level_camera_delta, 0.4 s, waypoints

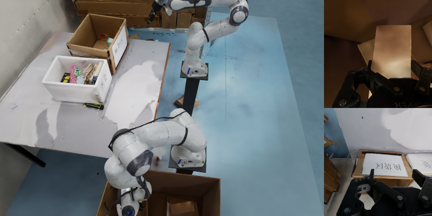R -97 855 1352, -49 87 6, -13 0 -99, 88. L -181 1464 240, -4 94 33, 86 20 -47, 88. Camera 1256, 0 83 56, 100 0 0

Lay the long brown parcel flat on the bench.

L495513507498501496499
